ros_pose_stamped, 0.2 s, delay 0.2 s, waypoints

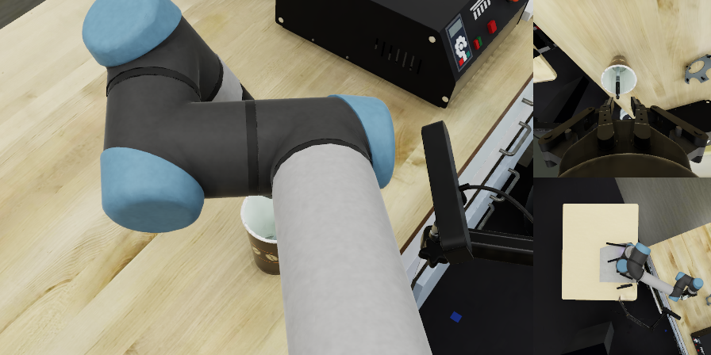R 539 -246 181, -7 -45 -89, 99 -14 -1, 34. Camera 145 0 773, 52 -31 -79, -51 -86 1
pose: {position: {x: 0.5390, y: -0.2462, z: 0.1809}, orientation: {x: 0.733, y: 0.639, z: -0.179, w: 0.152}}
gripper: {position: 0.0336}

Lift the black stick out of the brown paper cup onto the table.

pose: {position: {x: 0.5227, y: -0.2738, z: 0.1409}, orientation: {x: 0.732, y: 0.640, z: -0.179, w: 0.150}}
gripper: {position: 0.0342}
